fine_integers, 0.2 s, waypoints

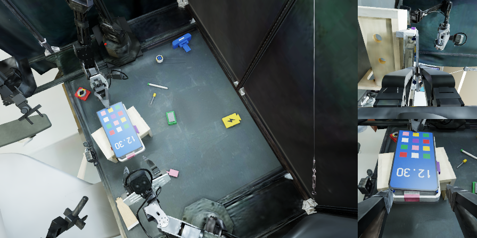R -127 -159 273, -8 92 -38, 100 8 0, 59. L -152 119 166, 6 -100 0, 8 1 100, 4. Camera -40 -298 1037, 13 27 -95, 90 -44 0
-12720,-15905,27264,-14134,-15375,-9504,5884,-15191,11911,16594,15623,1077,-207,439

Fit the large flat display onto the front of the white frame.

-12590,-15895,27159,-14188,-15455,-9499,5900,-14584,11826,16097,15669,881,265,0
